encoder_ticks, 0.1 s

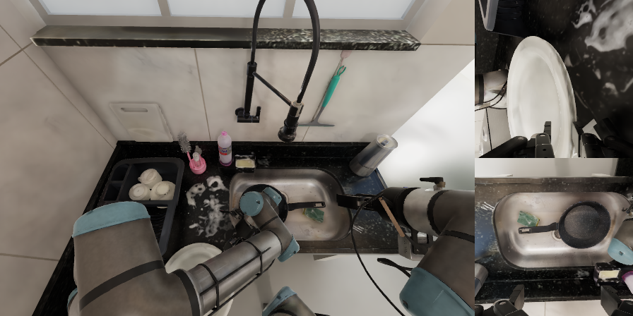R joints 45 -127 111 -94 -70 -41, 373 -361 415, 47 2 -88, 1 100 3, 88. L joints 31 -55 90 -71 -101 -278, 280 -3 55, -58 58 -57, 41 -40 -82, 28. Camera 190 -42 866, 57 -1 -82, 0 -100 1
2557,607,3306,981,1256,1587,88,2399,1422,3075,1243,894,-1115,28

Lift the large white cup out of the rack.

2557,607,3306,981,1256,1587,88,2426,1404,3021,1285,903,-1118,28
